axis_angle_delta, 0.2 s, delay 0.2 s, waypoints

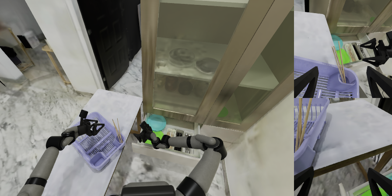R 414 47 108, 57 72 -40, 77 -64 -5, 78. L 385 279 267, 60 -67 -44, -57 -74 35, 71. Camera -59 7 986, 67 -3 -74, -4 -100 0

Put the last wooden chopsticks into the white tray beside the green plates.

right position: -3.3 7.9 5.2; rotation: 0.22 -0.34 0.91 13.5; gripper: 8.4
left position: 0.0 0.1 0.0; rotation: -0.65 -0.45 0.62 0.6; gripper: 7.2
